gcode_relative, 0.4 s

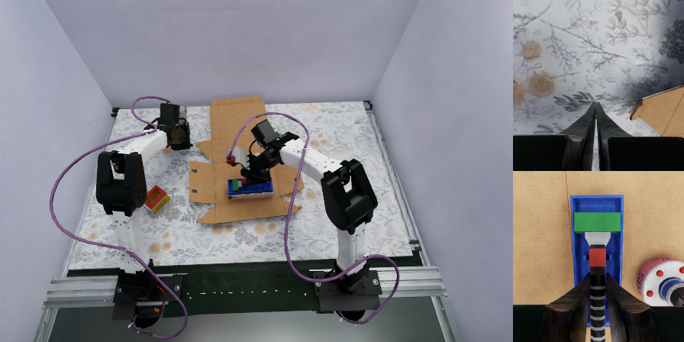R 330 -17 82, -2 62 -78, 100 5 1, 15. L 520 228 41, 60 -10 -80, 0 -99 12, 0. Camera -144 -28 913, 53 -1 -85, -3 -100 -1

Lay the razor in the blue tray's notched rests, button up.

T1 G91 G1 X-0.2 Y0.0 Z0.3 A0.0 B0.0 C0.0 S0.0
T2 G91 G1 X-0.3 Y0.1 Z-1.0 A0.2 B0.1 C0.1 S0.0
